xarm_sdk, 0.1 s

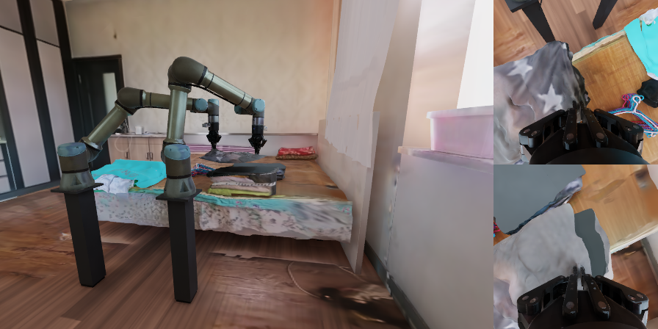R 430 -620 273, -1 1 -100, -44 -90 -1, 9. L 502 -300 293, 1 3 -100, 45 89 3, 9. Camera -887 -803 438, 97 18 -18, 19 -98 0
right.set_servo_cartesian([430.4, -620.0, 273.4, -179.5, 0.7, -26.1])
right.set_gripper_position(91)
left.set_servo_cartesian([502.1, -299.9, 292.6, 178.5, -0.3, 153.5])
left.set_gripper_position(90)

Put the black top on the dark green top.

right.set_servo_cartesian([429.8, -635.1, 271.6, -179.6, 0.7, -26.2])
right.set_gripper_position(1)
left.set_servo_cartesian([501.2, -313.4, 289.1, 178.5, -0.5, 153.5])
left.set_gripper_position(0)
